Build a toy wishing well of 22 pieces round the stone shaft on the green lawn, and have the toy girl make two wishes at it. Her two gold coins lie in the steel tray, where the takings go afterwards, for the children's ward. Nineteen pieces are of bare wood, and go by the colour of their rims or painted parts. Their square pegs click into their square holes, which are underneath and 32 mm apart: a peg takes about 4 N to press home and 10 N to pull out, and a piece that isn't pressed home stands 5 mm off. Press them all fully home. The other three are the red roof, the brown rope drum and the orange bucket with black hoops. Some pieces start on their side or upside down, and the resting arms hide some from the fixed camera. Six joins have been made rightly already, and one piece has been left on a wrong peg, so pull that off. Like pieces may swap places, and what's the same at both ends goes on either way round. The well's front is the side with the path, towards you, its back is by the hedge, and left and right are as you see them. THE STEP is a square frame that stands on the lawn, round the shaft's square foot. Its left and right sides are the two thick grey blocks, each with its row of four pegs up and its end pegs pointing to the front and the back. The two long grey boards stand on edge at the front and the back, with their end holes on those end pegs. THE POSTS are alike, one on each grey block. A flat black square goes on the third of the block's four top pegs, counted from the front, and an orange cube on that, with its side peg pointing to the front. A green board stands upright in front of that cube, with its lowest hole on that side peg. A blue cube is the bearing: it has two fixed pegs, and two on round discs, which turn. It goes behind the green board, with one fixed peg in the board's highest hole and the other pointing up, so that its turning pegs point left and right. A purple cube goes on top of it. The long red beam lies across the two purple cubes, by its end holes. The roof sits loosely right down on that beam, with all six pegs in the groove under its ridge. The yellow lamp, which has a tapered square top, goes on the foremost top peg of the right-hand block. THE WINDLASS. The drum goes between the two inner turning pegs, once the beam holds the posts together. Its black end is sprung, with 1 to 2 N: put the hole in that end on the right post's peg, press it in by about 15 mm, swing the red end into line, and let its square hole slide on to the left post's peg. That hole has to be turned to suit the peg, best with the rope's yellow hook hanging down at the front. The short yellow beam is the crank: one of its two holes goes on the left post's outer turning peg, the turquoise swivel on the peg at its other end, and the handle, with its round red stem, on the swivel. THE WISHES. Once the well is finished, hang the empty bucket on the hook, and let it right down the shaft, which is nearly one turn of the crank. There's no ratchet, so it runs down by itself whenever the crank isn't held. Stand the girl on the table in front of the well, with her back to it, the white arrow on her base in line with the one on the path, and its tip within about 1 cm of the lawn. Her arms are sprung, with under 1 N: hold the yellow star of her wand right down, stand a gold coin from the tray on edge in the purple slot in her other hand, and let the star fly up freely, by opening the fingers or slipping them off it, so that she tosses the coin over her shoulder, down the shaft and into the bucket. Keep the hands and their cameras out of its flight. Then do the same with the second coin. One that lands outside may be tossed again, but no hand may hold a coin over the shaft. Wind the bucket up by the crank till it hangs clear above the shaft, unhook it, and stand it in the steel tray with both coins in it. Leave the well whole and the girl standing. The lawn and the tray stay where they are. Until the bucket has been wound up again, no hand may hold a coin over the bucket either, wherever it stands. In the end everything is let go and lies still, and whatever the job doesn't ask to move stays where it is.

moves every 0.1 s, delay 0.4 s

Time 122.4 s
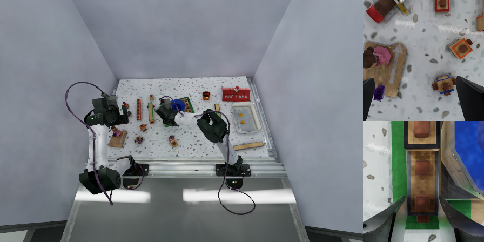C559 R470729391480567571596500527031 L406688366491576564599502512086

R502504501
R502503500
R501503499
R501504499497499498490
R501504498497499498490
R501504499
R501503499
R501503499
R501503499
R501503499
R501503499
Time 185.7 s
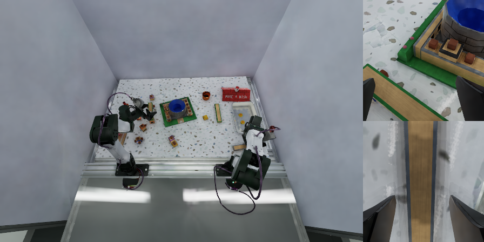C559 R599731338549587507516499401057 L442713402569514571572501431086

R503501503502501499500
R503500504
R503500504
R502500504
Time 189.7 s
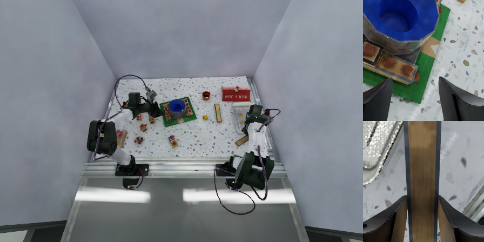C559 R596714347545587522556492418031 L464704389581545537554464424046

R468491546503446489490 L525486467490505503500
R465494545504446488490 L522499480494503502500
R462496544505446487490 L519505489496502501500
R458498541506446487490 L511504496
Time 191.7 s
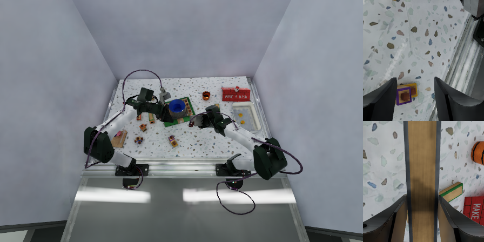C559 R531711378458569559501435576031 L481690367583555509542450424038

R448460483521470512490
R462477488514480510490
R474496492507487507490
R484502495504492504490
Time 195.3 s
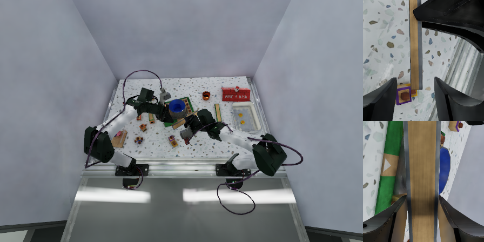C559 R500702369422549538467415542031 L481691367583556509542449425038

L506503503501498500500
L511506507502497500500
L517509508503497500500
L519510509503498500500
L519512509
L518515509500498500500
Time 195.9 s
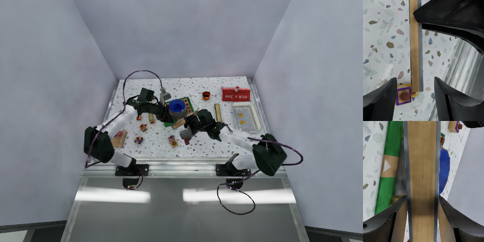C559 R500702369421549537467415542031 L482692366583556509542449425038

L514515507499498501500
L512513507
L509510505500499501500
L507510504499500501500
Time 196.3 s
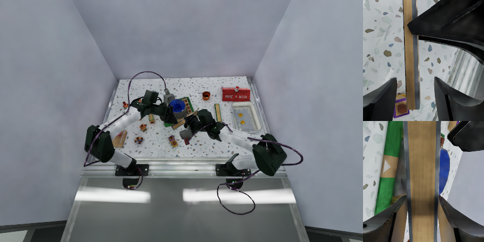C559 R500702369421549537467415542031 L487694366583555510542451424038

L504508504
L502506505
L501504505
L501503505
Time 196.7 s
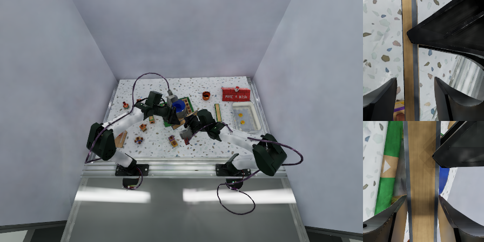C559 R500702369421549537467415542031 L491696366583556509542450424038

L501503505
L501503505
L501502505
L501500504
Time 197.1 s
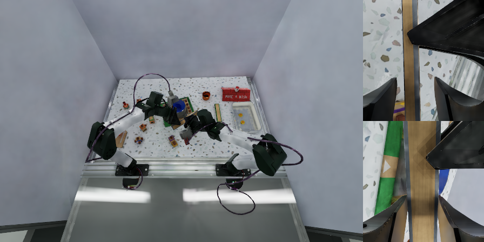C559 R500702369421549537467415542031 L491697366582556509542450425038

L501497504
L501496504
L501496504
L501496504
L501496504
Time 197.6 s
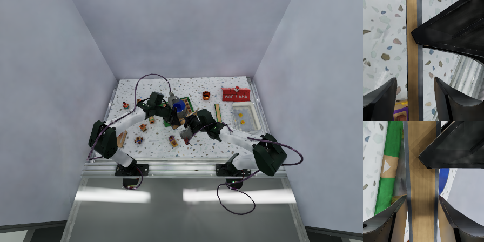C559 R500702369421549537467415542031 L491699366582557508543449425038

L501496504
L501496503
L501496503
L501496503
L501496502
L501496502
L501496502
L501496502
L500496502
L500496502
L500496502
L500497501
L500497501
L500498501
L500498501
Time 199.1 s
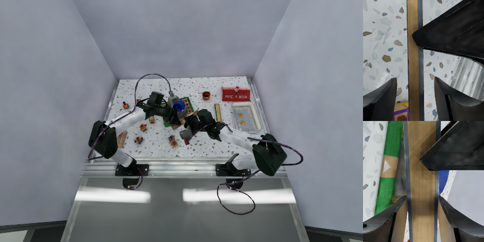C559 R500702369421549537467415542031 L491699367582557509543450425038

L500498501
L500498501
L500498501
L500498501
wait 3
L500500499500500500462
L500500499500500500462
L500500499500500500476
L500500499500500500485
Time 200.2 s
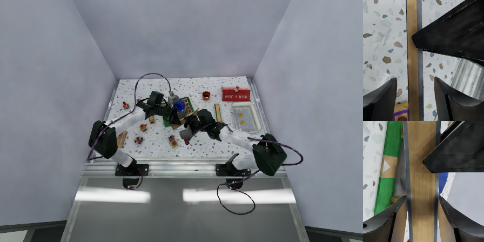C559 R500701369421549537467415541031 L492698367582557509543450425038

L500500499501500500485
L500500500501500500484
hold
hold
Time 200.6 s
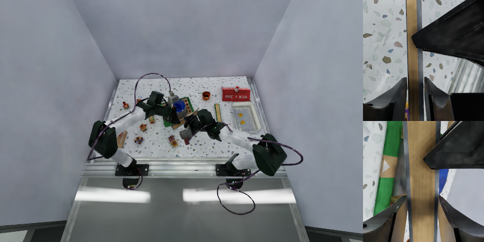C559 R500701369421549537467415541031 L492698367582557509543450425016

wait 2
R500500500500500500521
R500500500500500500521
R500500499500500500520
hold
R501503499
R501503498 L499500498
R501504498 L499500498
R501504499 L499500498
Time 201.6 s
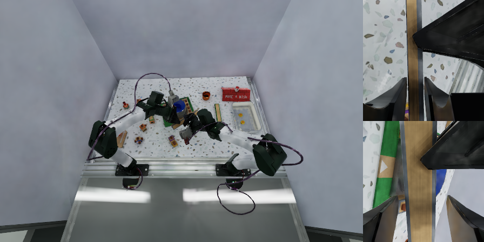C559 R499701369421548538467415541051 L492698368582557510543450425016

R501504498 L499500498
R509503491497498498500 L499500498
R518502484495497496500 L499500498
R530501474492496495500 L499500498
R538505467489496494500 L499501498
R549524457477499494535 L500500498
R558543448465502495535 L500501498
R560560441454508498524 L492503501504501503490
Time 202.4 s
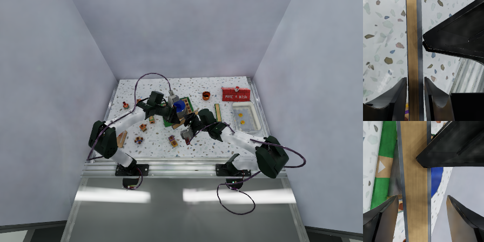C559 R501697368420547537468414539051 L492698368582557510543451425016

R559573433445512501500 L485505505509501506490
R546571434442515508500 L481508506511502508490
R536561439444518513500 L478512504511502510490
R524548462451520518500 L474518504510503513490
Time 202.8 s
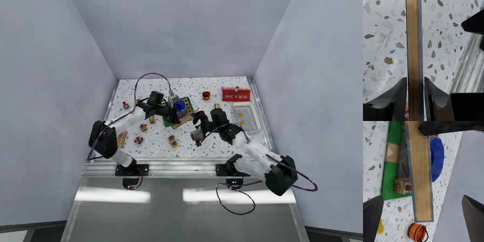C559 R515692361419547535472416547084 L492698368582557510543451424016

R516538482458522521500 L472522503510503515490
R507529510469520520500 L466526503513505519490
R502523530478518518500 L460528503516507522490
R493516542488512515500 L451529506521511526490
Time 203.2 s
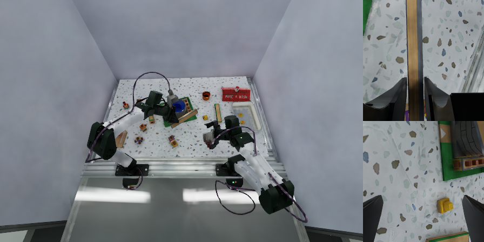C559 R530704349420550532492438578085 L489698369580559514543461419016

R489511548495509513500 L445528509524514530490
R482503548501506512500 L464528518524516524490
R478496547505504511500 L486528525523517517490
R472495539506502511500 L521524526514513502490
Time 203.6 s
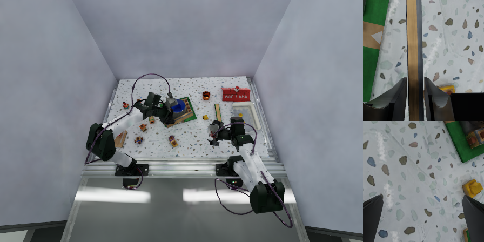C559 R534710354419544539520458589085 L482703371572567519543479412016

R471495535505503511500 L548522528506509491490
R472498528503503510500 L543530525500506490490
R474499523502503510500 L533534521498506492490
R479501517500502508500 L516528518497503495490
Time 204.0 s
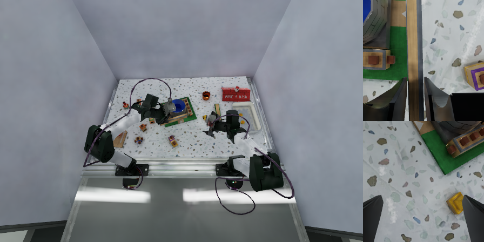C559 R529711369416535542528461588085 L473709375562574527532507406016

R482502513499502507500 L505524515496501497490
R486503510499502506500 L503513510497500498490
R488504507498502505500 L502505508
R490505506498503504500 L504499506
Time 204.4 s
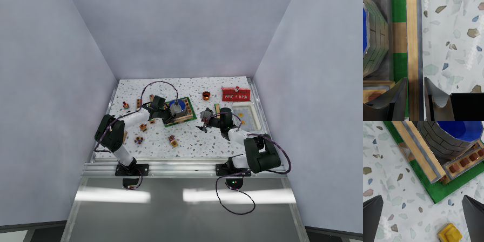C559 R520710376413525542530460587085 L482721381566572523526507404016

R491505505497503504500 L505499505
R491505505498502504500 L505499504
R492506505497502504500 L505499504
R492508503497502503500 L505499504
